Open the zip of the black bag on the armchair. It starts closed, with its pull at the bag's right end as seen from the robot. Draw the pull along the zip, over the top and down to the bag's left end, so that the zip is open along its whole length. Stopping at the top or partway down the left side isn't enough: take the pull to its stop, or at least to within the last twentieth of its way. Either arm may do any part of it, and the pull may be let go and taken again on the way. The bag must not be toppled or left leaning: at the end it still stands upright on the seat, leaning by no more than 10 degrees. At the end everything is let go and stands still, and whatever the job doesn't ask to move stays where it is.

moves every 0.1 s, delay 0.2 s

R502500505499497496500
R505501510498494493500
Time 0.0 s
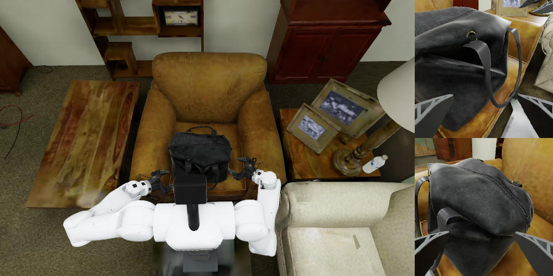C560 R540829399433544560566499575087e565790287 L450836380571551548558496419088e373753294

R508500517498491489487
R509501521497489486487
R509500524497488485485
R509500525497488485491
R509501525497489485487
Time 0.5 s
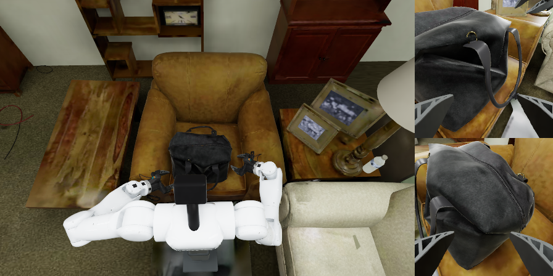C560 R543831406434559547552491585071e572787299 L450836380571551548558496419088e373753294

R508501525497489485491
R507502524497488485487
R506501525497488485490e510478543
R505502526497489485486e507476543
R507503525497489485491
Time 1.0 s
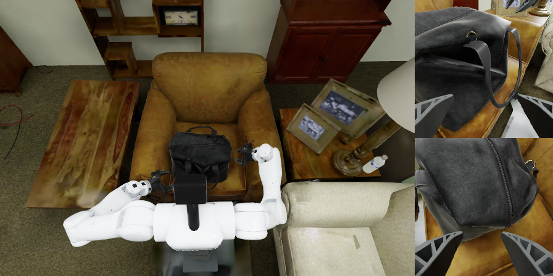C560 R545834417445578529530486594051e576780320 L450836380571551548558496419088e373753294

R505503525497488485488
R501503524497489486492
R498500517498494492500
R499500513499495494500
R501503511498494493500e495484520
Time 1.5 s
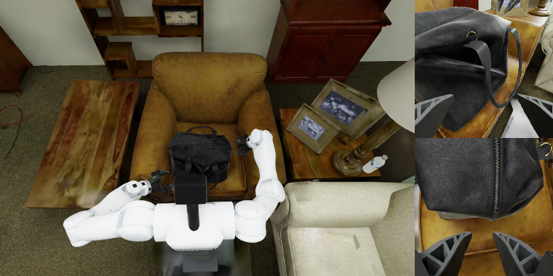C560 R547836428461591517509485599035e573771338 L450836380571551548558496419088e373753294

R498502510498495493500e494483520
R501501510499496494500
R500501508499496496500
R500502507499497496500
R499501507499497496500
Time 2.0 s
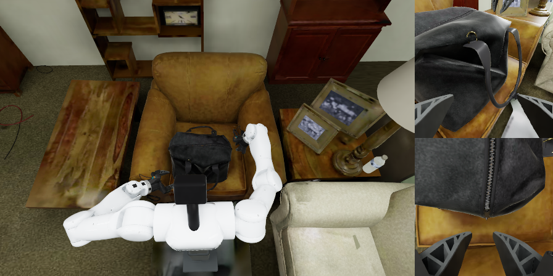C560 R547838432470595511499488599035e569765347 L450836380571551548558496419088e373753294

R499502507499497496500
R499501506500497496500
R499500504
hold
hold
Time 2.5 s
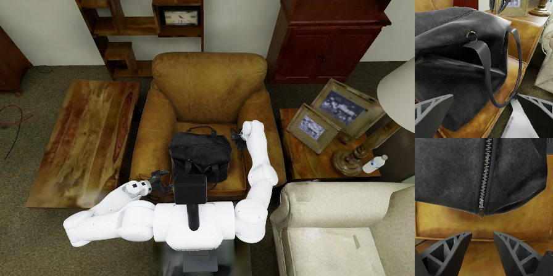C560 R547839434475596509493489599035e565762351 L450836380571551548558496419088e373753294

hold
hold
R498503500
R495506500
R491510499
R490512498
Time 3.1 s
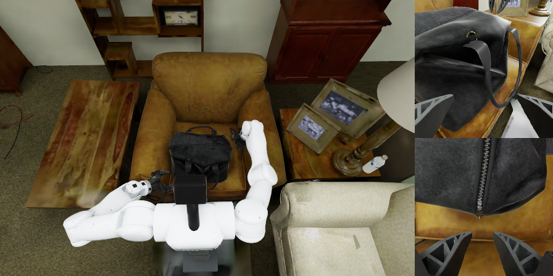C560 R546840435475596510493488599035e564762351 L450836380571551548558496419088e373753294

R493509498
R495507498
R495506499
R494507499
R494506499
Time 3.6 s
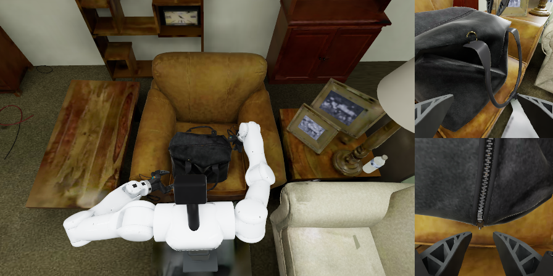C560 R543844435475596510493488599035e562763352 L450836380571551548558496419088e373753294

R496504499
R496504499
R496504499
R495504499
R497503499499501500465
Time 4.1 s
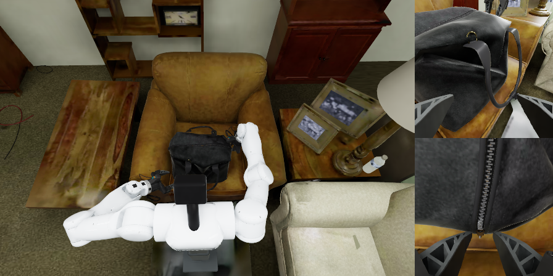C560 R540845435475596510493488599035e561763352 L450836380571551548558496419088e373753294

R499502499499501500465e503497501
R501500499500500500480e504497501
R502499500500500500491
R501499500500500500491
R501500500500500500491
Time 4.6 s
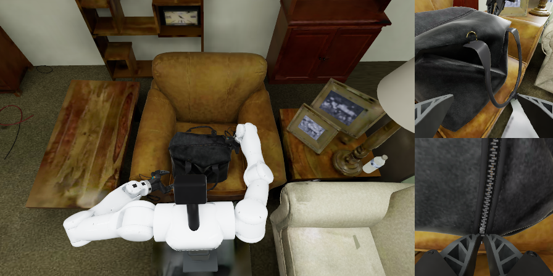C560 R539846434475596509493489599010e561763352 L450836380571551548558496419088e372752295

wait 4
R499497500 L499495503500502502500
R498494500 L498491506499503504500
R495491500 L497484512500505506490
R493490500 L496481514500507507490
R491489500 L496481517500507508489
R489488500 L497482519499506508493
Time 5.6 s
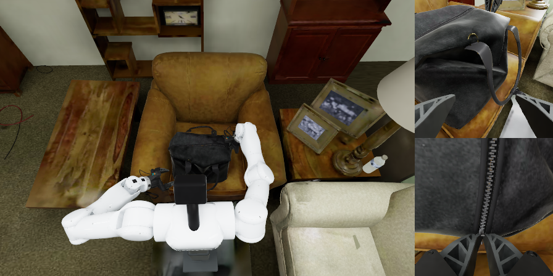C560 R538844434476597509493489599010e561763352 L449832383570558542553499415079e372750297

R487489500 L499483520499507508490
R485490501 L499484521500507507493
R484491501 L499486522500506507491
R482491501 L499488522499506508494
R478491501e500496503 L501489523499506507490
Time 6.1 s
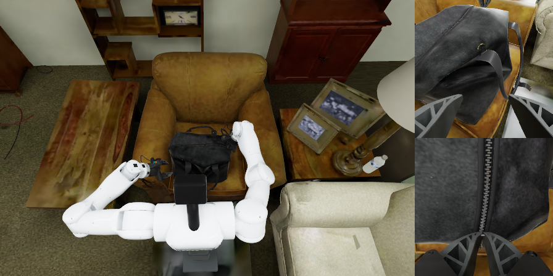C560 R533839434476597509494490599010e562763352 L447824392565569532541504409064e373751305

R475490501e499495504 L501490523500506507493
R475490501 L501492523499506508490
R473489501 L502493524499506507493
R471488501 L503494524499506507490
R470488501 L502495524499506508493
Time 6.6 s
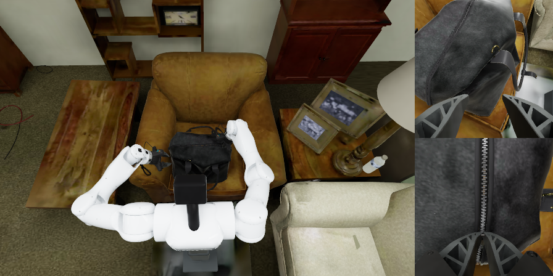C560 R524836433477597509495490599011e560762353 L447820403557579523530507405048e377754317

R470488501 L503495524499507507491
R470488501 L503496524499507507494
R467489501e492494506 L503498524499506508495
R466491501501498502491e492493507 L504498524499506508500
R470494501 L504498523498507508500
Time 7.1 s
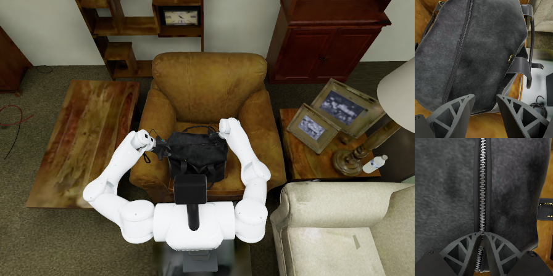C560 R512832433476597508495490599011e556762355 L447818415547587515517508402036e386755332

R470496501 L504499523498507507500
R470499501 L504500519499505506500
R472502500 L503500514499503505500
R483504499 L501500507
R486504498 L500500502
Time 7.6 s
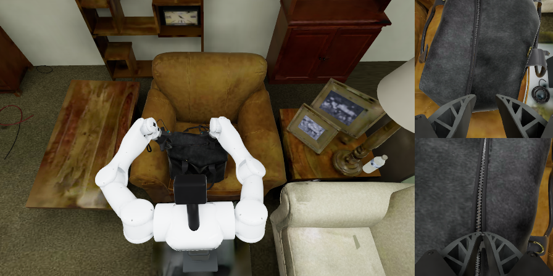C560 R499830434475596509494489599011e550760357 L448817425538592508506506400035e395752345

R484504498 Le497493501
R483505498 Le497492501
R487504498 L497501501
R489504497e497496502
R491503497e498496502
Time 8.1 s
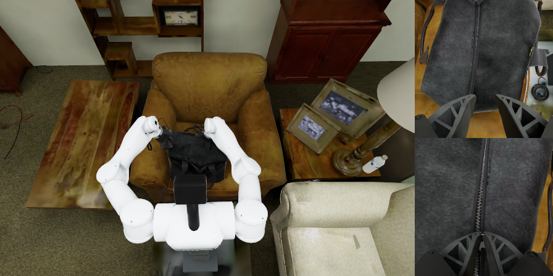C560 R493831434475596509494489599011e546759358 L448818425537593507505506400035e396749347

R493503498
R495502498
R494502498
R492502498
R491502498 Le497493501
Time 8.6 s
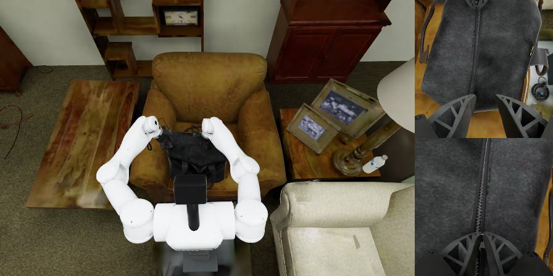C560 R491831433475596509494489599011e544758359 L448818426537593508505506400035e396749347

R492502498 Le497493501
R494502498 L497501500
R496502498
R497501498
R497501498
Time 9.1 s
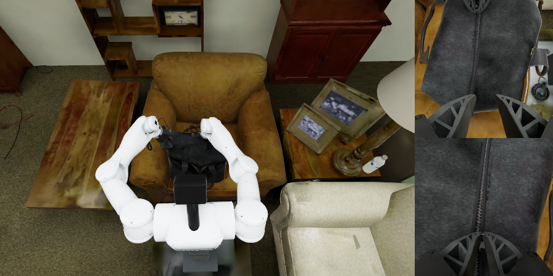C560 R489832433476597509494489599011e543758359 L448818426537592508505506400035e395748348

R497501499
R497501499
R498501499
R498501498
R498501499
R499501499
R499501499
R499501499
R499501499
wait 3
R499501499500500500525
R500501499500500500525
R500501499500500500518
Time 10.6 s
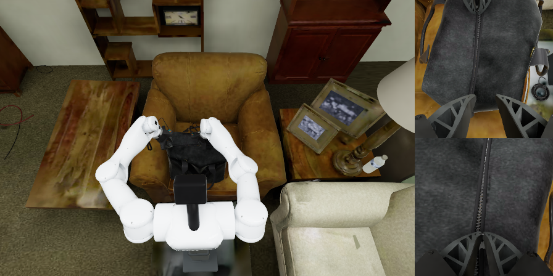C560 R488832433475596509493489599015e543758359 L448818426537592508505506400035e395748348

R502502497
R502502497
R502501498
R502501498
R507490498501500501500
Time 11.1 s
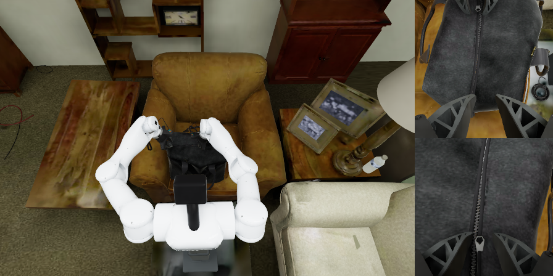C560 R487832433475596510493488599032e544759359 L448818426537592508505506400035e395748348

R513479497502500502500
R524475498504500502508 L509499501
R530476497505500503507 L517498503
R531481496505500503500 L521498503
R534485495505501502520 L526499505
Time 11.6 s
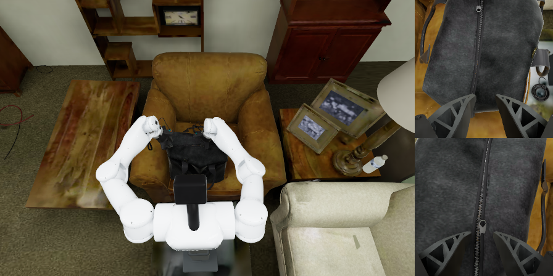C560 R494824432471595514493483598039e555760356 L451817426537593508506506400035e397748349

R535487494504501502520 L532500506
R535489495504500503511e535496483 L534499505
R536491495505500503521e535495481 L533501505
R539493494505501502520 L533503506
R537494494504501502510 L533503504
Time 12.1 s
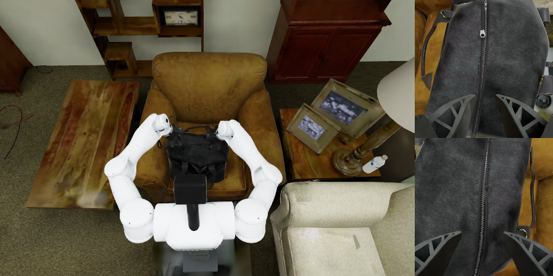C560 R510818429465591521494475597068e572760348 L465817430537593508506506400035e405749354

R534494495504500501510 L530505503
R530495495503500501510 L527506503
R526496496503501501505 L523506502
R522497497 L518505501
R517497497502500501500 L514504501
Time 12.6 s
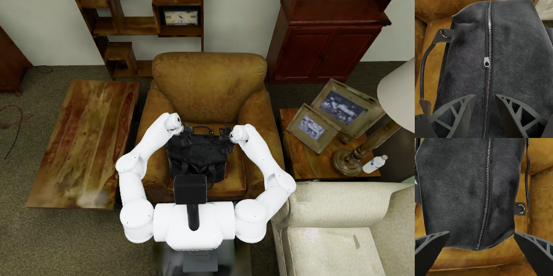C560 R525816426462589526495470595087e584759339 L479820432537592508505506400035e415750358

R514496499 L511504501
R512497499 L510505500
R510497500 L508504500
R508497500 L507503499
R508497500 L506504499
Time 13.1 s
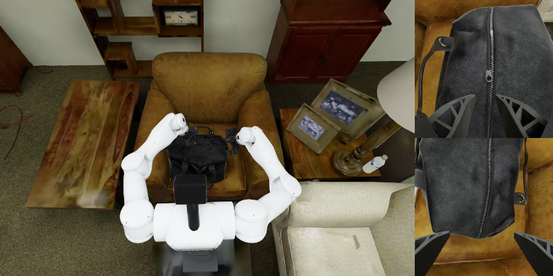C560 R531816425461588527495468595087e588759335 L483822433537593508506506400035e420750359

R508497500 L506504499
R508497500 L507504499
R507497500 L506503499
R504497500 L504502498
R502497501 L502501499
